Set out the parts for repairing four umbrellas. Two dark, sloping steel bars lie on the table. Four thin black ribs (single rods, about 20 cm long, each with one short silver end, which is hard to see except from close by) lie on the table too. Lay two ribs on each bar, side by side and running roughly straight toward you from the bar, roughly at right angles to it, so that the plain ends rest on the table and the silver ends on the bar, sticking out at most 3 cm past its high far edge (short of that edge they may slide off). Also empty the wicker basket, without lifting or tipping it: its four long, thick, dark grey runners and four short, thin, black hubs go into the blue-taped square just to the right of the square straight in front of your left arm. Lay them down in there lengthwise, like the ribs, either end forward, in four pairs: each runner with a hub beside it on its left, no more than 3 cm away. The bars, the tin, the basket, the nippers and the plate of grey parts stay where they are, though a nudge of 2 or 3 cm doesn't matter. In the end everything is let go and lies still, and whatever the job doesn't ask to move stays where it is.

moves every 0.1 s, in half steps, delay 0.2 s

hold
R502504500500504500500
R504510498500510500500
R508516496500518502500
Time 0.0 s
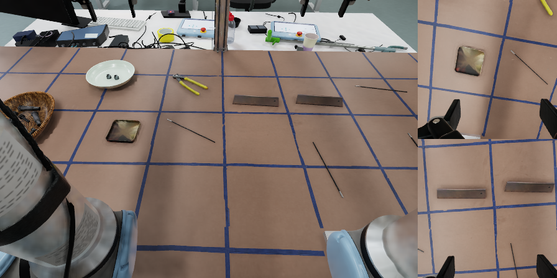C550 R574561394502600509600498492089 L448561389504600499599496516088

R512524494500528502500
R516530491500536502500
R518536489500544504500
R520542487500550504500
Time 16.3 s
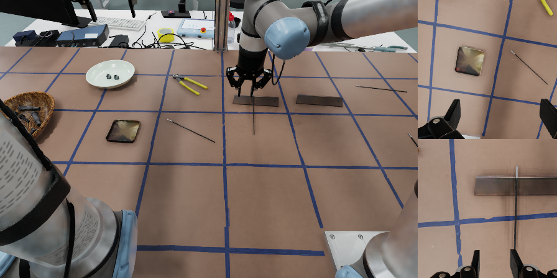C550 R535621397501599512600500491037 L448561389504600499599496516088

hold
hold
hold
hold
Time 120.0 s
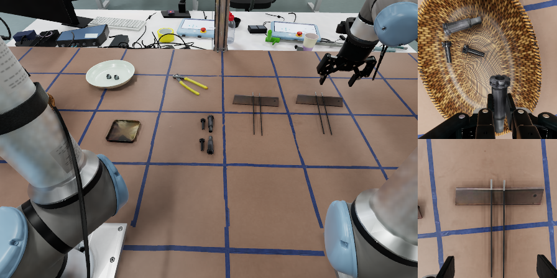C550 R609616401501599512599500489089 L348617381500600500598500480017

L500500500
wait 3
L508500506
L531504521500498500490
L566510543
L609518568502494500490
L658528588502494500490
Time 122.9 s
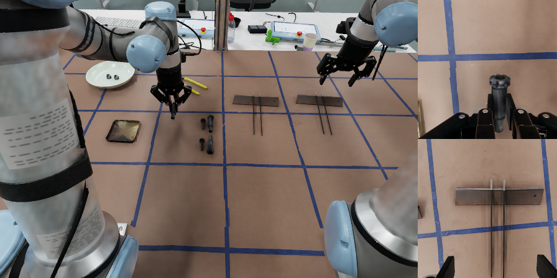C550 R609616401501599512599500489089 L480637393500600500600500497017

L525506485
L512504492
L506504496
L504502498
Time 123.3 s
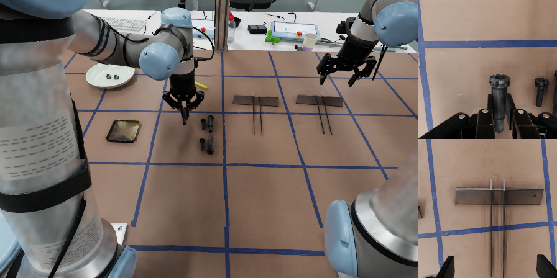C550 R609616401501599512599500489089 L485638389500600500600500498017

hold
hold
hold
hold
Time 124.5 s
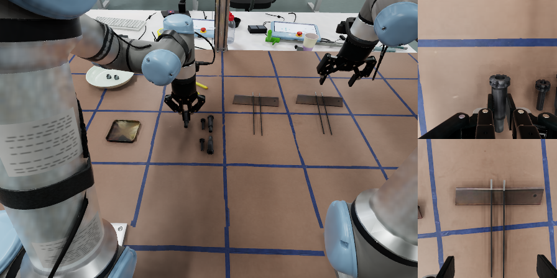C550 R609616401501599512599500489089 L486643389500600500600500498017

L498518500500500500514
L498512500500500500507
L498508500500500500507
L498504500500500500507
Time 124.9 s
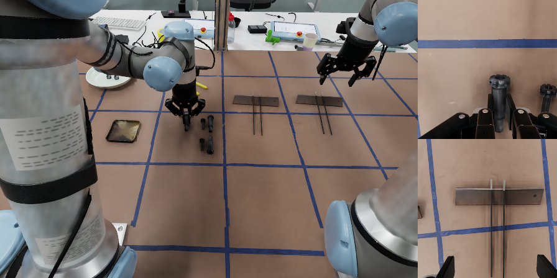C550 R609616401501599512599500489089 L486646389500600500600500498017

L500456500
L500408500
L480374501
L460354502
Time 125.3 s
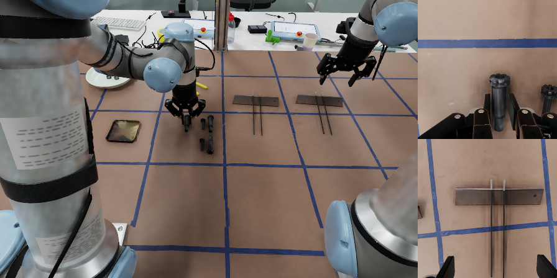C550 R609616401501599512599500489089 L486645389500600500600500498024

L430366501
L408382500
L422416499
L444446500
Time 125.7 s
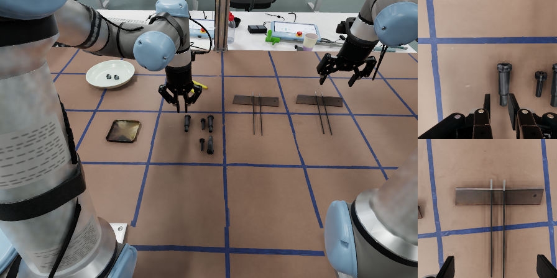C550 R609616401501599512599500489089 L480628389500600500600500498024

L466468499
L482484499
L492492500
L496496500
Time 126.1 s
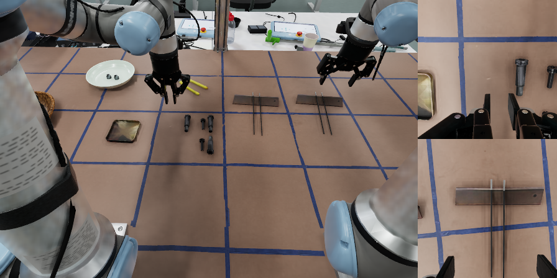C550 R609616401501599512599500489089 L474622389500600500600500498024

hold
hold
hold
hold
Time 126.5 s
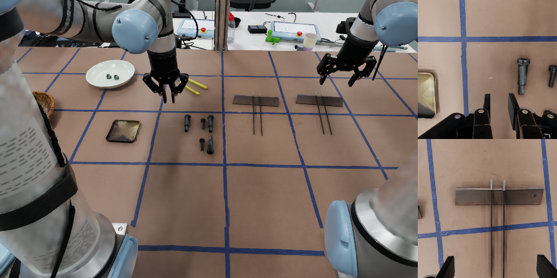C550 R609616401501599512599500489089 L473622389500600500600500498024

L488500506500498500500
L457504526500488500500
L404508552500476500500
L341514578500460500500
L274520599500444500500
L305516582500452500500
L257520580500442500500
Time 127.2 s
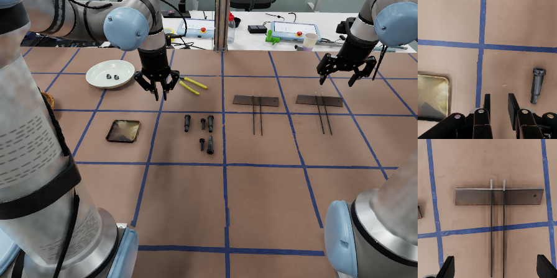C550 R609616401501599512599500489089 L460623396500600500600500510024

L209524570500434500500
L258520552500446500500
L209524538500436500500
L283520523500452500500
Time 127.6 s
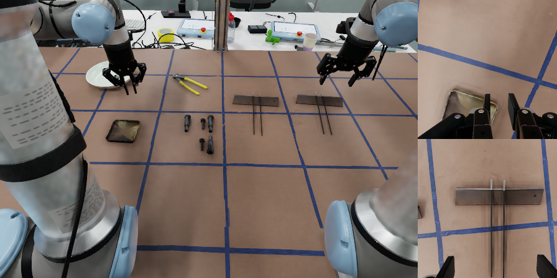C550 R609616401501599512599500489089 L430625405500600500594500534024

L232524505500442500500
L296518498500456500500
L245524480500446500500
L214526455500438500500
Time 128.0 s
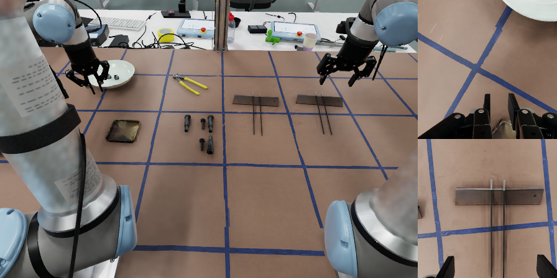C550 R609616401501599512599500489089 L400627408500600500584500554024

L264522459500450500500
L249524440500446500500
L263524427500448500500
L279524421500450500500
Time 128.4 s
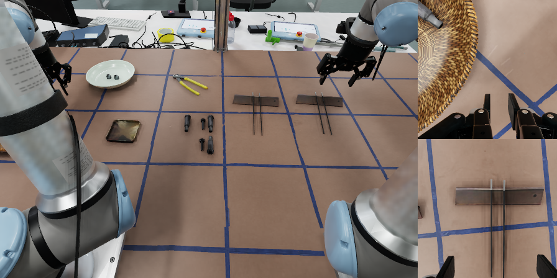C550 R609616401501599512599500489089 L370630403500600500570500571024

L321520429500460500500
L378514449500472500500
L429510469500484500500
L463506483500492500500
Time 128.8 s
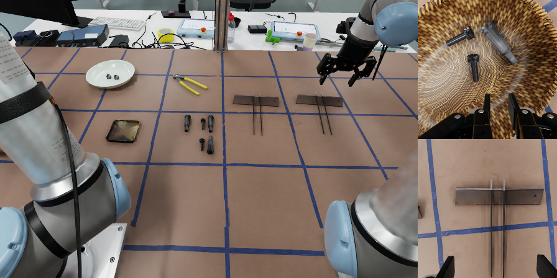C550 R609616401501599512599500489089 L345633395500600500555500583024

L482504495
L492502498
L494502500
hold
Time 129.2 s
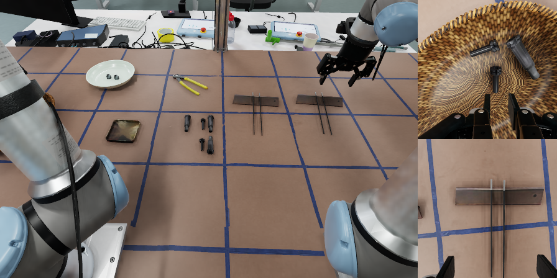C550 R609616401501599512599500489089 L341633393500600500552500585024

hold
hold
hold
hold
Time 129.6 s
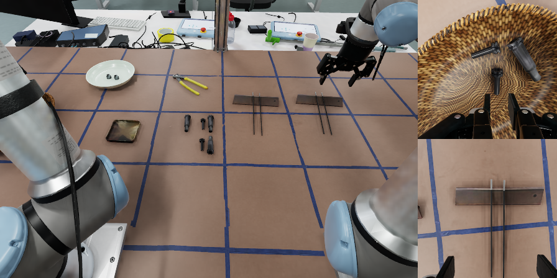C550 R609616401501599512599500489089 L340633393500600500552500585024

L502510500
L502522500
L502534500
L502544498500498500500
L502546498
L502548498
L502548498
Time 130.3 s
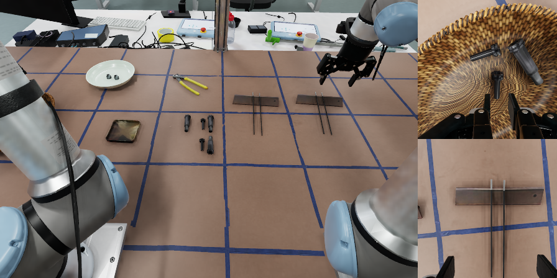C550 R609616401501599512599500489089 L340637393500600500552500585024

L502550498
L502548498
L502538498
L502530498
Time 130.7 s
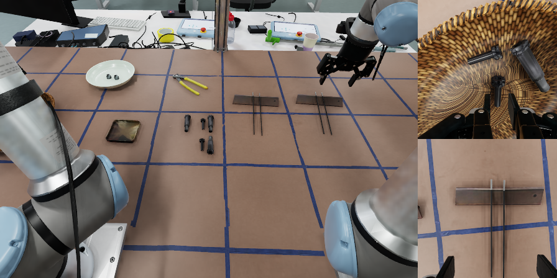C550 R609616401501599512599500489089 L340643393500600500551500586024

L502520498500500500483
L502514498500500500483
L502508498500500500483
L502506498
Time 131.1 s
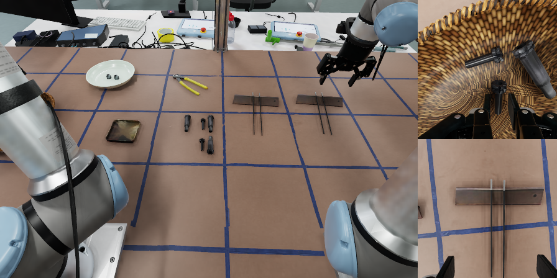C550 R609616401501599512599500489089 L340646393500600500551500586024

L502456498
L504410496
L526370497
L546342498
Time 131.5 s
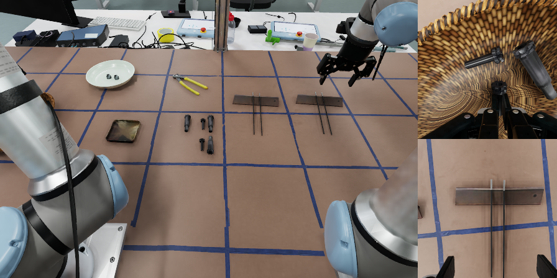C550 R609616401501599512599500489089 L340645393500600500551500586008

L584344497
L576382497
L598392496
L576426497
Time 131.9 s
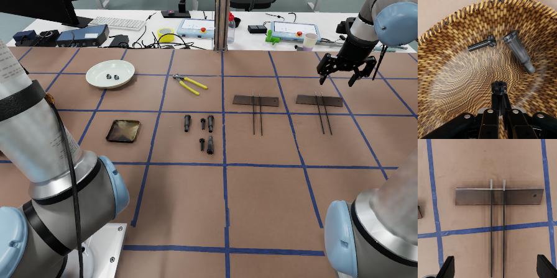C550 R609616401501599512599500489089 L347625393500600500551500586008

L558452496
L536474497
L520486497
L512494498
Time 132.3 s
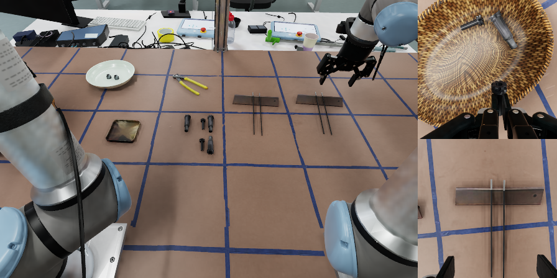C550 R609616401501599512599500489089 L354618393500600500551500586008

L508498498
L504500498
hold
hold
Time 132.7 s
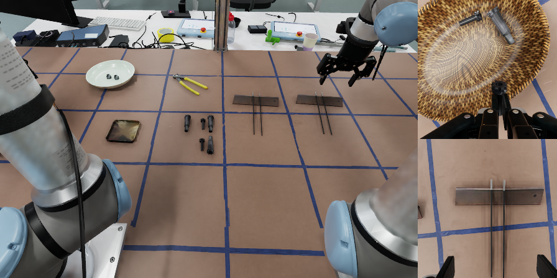C550 R609616401501599512599500489089 L356617392500600500551500586008

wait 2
L510502506500502500500
L545508520500512500500
L600518542500524500500
L665530563500540500500
L731544575500556500500
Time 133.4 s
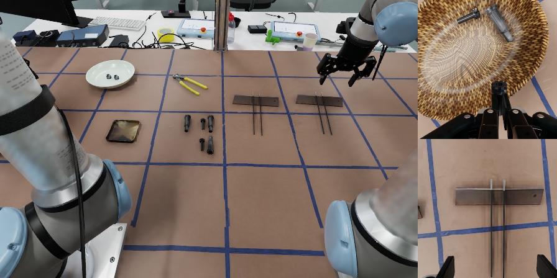C550 R609616401501599512599500489089 L359618394500600500554500584008

L699538560500548500500
L742546554500558500500
L784550541500568500500
L733542529500556500500
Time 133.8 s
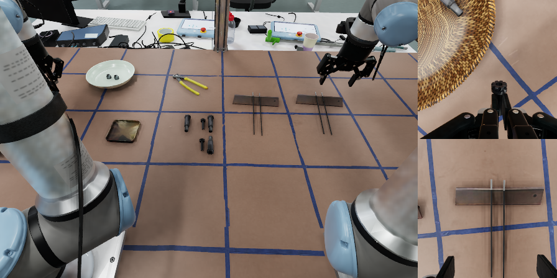C550 R609616401501599512599500489089 L383622402500600500570500572008

L777548513500564500500
L704536502500548500500
L748544484500558500500
L779548461500566500500
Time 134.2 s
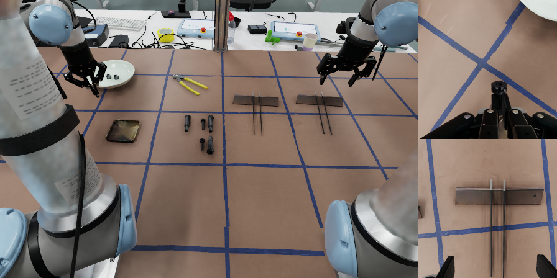C550 R609616401501599512599500489089 L414628405500600500586500552008

L729540463500554500500
L748544440500560500500
L743544422500562500500
L690534434500548500500
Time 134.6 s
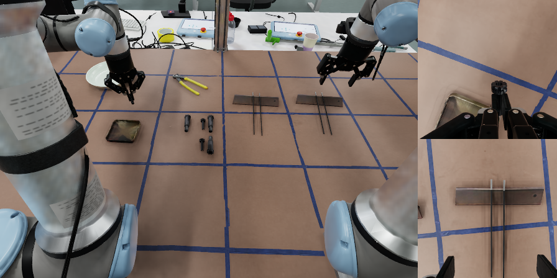C550 R609616401501599512599500489089 L444632402500600500595500530008

L681534425500548500500
L657530428500542500500
L626524437500534500500
L588518454500524500500
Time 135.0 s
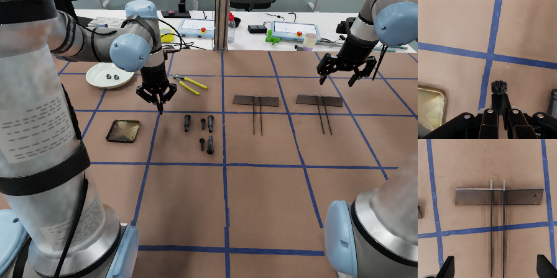C550 R609616401501599512599500489089 L468637393500600500600500509008

L553512472498514500500
L527506485498508500500
L514504491
L506502496
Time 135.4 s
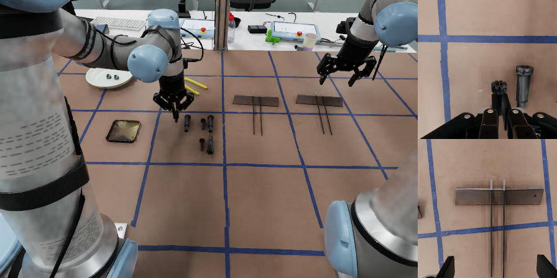C550 R609616401501599512599500489089 L478639388500600500600500499008

hold
hold
hold
hold
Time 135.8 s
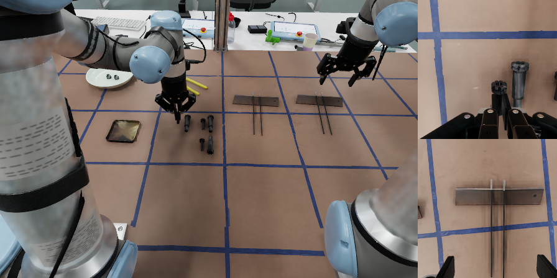C550 R609616401501599512599500489089 L479639387500600499600500498008

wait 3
L500512500
L500524500
L500536500
L498544498
L498546498
L498538498
L498530498
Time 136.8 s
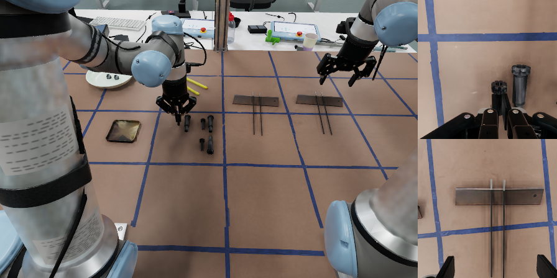C550 R609616401501599512599500489089 L479643388500600500600500498008

L500520498500500500505
L500514498500500500505
L500508498500500500505
L500506496500500500505
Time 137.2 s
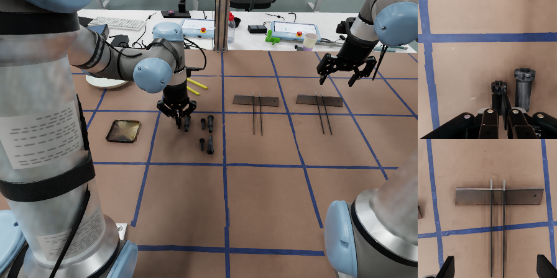C550 R609616401501599512599500489089 L479646388500600500600500498008

L500456496
L500410496
L480376497
L460356502
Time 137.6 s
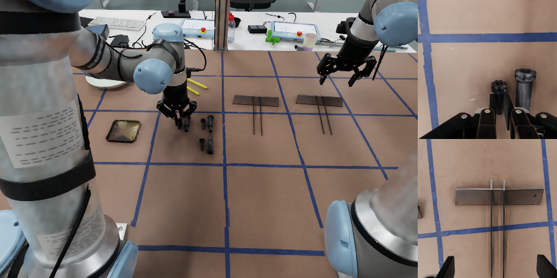C550 R609616401501599512599500489089 L479645387500600499600500498013

L430368501502500500519
L408384500502500500519
L422418499500500500519
L442446500500500500519
